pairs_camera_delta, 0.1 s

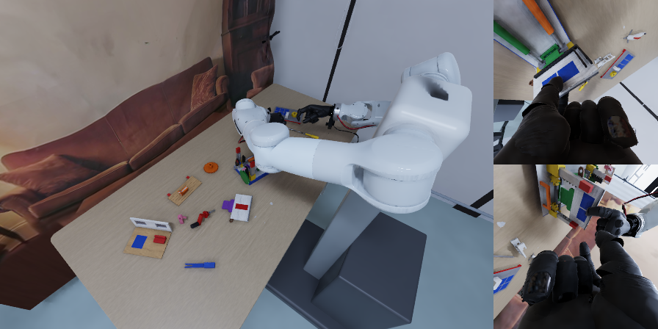R 256 -206 1046, -84 39 -39, 53 40 -75, 25, tips 8 -131 189, 6 -165 191, -6 -136 119, 4 -135 105, 26 -135 103. L 148 -122 1048, 16 79 59, 80 -45 39, 3, tips 26 145 184, 23 160 180, -2 143 106, 14 142 90, 39 133 86. Camera 843, 0 -67 -75

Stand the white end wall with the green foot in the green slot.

R: position x=+0 y=+0 z=+0 rotation rx=+0.0 ry=+0.1 rz=-0.1 grip=+3 thumb thumb_x=+1 thumb_y=-1 thumb_z=+0 index index_x=+0 index_y=+1 index_z=+0 | L: position x=+0 y=+4 z=+3 rotation rx=-0.1 ry=+0.2 rz=-0.2 grip=-3 thumb thumb_x=+0 thumb_y=+0 thumb_z=+0 index index_x=+0 index_y=+0 index_z=+0 little little_x=+0 little_y=+0 little_z=+0
